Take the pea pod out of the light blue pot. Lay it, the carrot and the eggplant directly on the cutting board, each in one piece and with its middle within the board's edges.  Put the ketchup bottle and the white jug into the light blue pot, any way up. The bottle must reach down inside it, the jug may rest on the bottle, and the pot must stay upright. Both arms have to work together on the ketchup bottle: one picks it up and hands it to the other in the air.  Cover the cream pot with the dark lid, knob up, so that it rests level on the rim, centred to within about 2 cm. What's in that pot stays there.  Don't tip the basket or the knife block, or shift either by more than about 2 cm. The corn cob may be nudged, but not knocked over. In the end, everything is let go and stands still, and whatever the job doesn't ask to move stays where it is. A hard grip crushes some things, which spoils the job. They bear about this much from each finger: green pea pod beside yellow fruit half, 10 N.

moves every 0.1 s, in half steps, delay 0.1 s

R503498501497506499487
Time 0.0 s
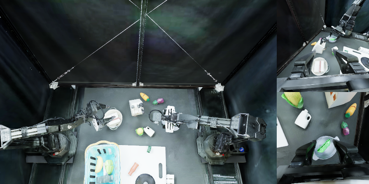C563 R549785347476593528510473596059 L474745346586529541544494411058

R507494501495512496487
R512488501492526493493
R511480504489536492500
R516476505485548492500
R522476507482556491500
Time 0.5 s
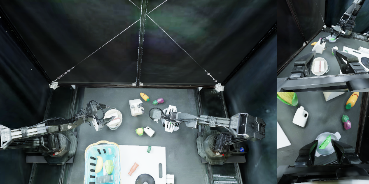C563 R553784346487596526524478595047 L474745346586530541544494411058

R530480510479562490500
R533484512478566491500
R532488511478562493500
R528488511482554496500
R520496508485544497500
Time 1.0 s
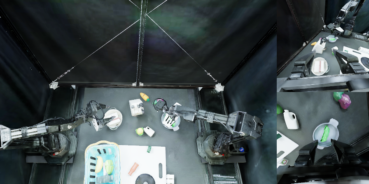C563 R561782346504599513562488577047 L474745346586530541544494411058

R511502508488538499500
R504510507491526500500
R499512507495516503500
R496506506499508503500
R496502506501506502500
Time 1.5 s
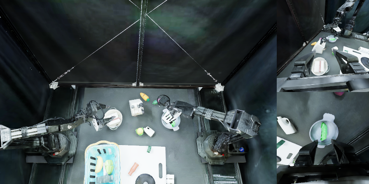C563 R563784347508600504577492563047 L474745346586530541544494411058

R498500505
R497498504
R497498504
R499498503
hold
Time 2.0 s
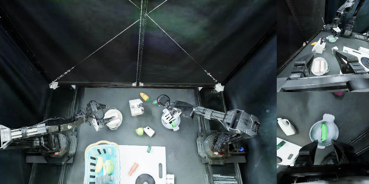C563 R563784347508600504578492562047 L474745346586530541544494411058

R499498503
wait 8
R499504503497504499500
R501510502495510498500
R504514503494514496500
R503516501493514495500
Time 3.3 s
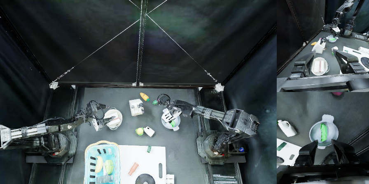C563 R563785348508600502580492559047 L474745346586530541544494411058

R502518499493514495500
R502518499495510496500
R503518501496506497500
R502518499
R504520498496504497500
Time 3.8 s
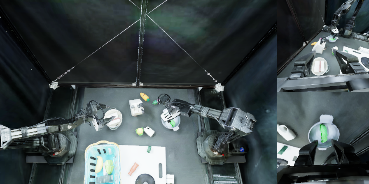C563 R563788348510599498585492553047 L474745346586530541544494411058

R505520497496504497500
R505518497496504497500
R507518496
R507522496
R511524495
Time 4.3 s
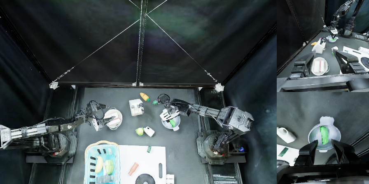C563 R562790348510599497586493551047 L474745346586530541544494411058

R510524493
R510524493
R510522493
R512522492
R512522492
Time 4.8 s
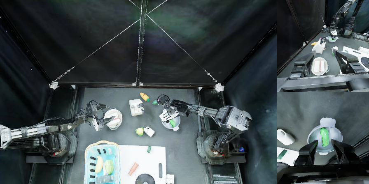C563 R562794348509600497586493551047 L474745346586530541544494411058

R511524495
R511524495
R512524494
R512520492
R510514493
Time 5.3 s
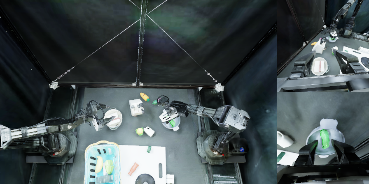C563 R562797348509600497586493551047 L474745346586530541544494411058

R510512493
R510508493
R510508493
R510508493
R510508493
R508506494
R505504497
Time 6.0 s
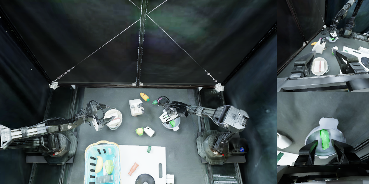C563 R563798348510599497586493551047 L474745346586530541544494411058

hold
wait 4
R500500500500500500495
R500500500500500500495
R500500500500500500495
R500500500500500500495
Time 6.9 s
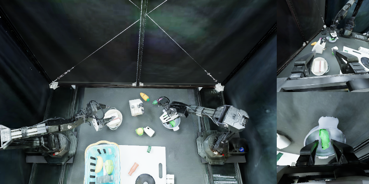C563 R564798348511599496586493551043 L474745346586530541544494411058

R500500500500500500495
R500500500500500500495
R500500500500500500495
R500500500500500500495
R500500500500500500495
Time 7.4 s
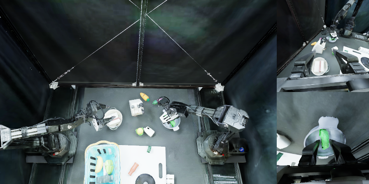C563 R564798348511599496586493551034 L474745346586530541544494411058

R500500500500500500495
hold
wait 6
R499490498
R500478500
R497464499
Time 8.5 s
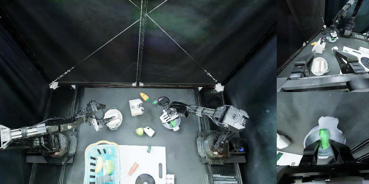C563 R564798348511599496586492551031 L474745346586530541544494411058

R491452500
R480438497502496504500
R476430492502494504500
R468430476502490504500
R460436462502488504500
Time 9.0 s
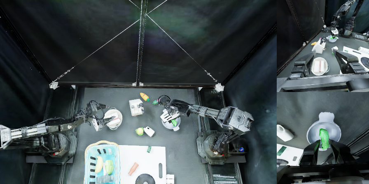C563 R564789346514599495585491552031 L474745346586530541544494411058

R446448438502486504500
R438458417502486504500
R426472394503482505500
R421484381503480505500
R419498371503478505500
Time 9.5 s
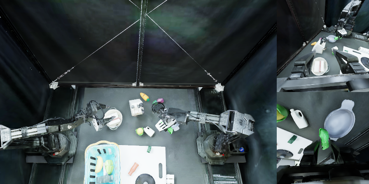C563 R555782332514599496581491558031 L474745346586530541544494411058

R419508371503478505500
R420508374503480505500
R423506380500480504500
R430508394500482504500
R438512406500486504500
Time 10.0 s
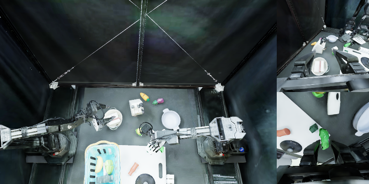C563 R538784302513599500571491570031 L474745346586530541544494411058

R449520427499488503500
R458528440499488503500
R469538462499492503500
R476544474497494504500
R482536487
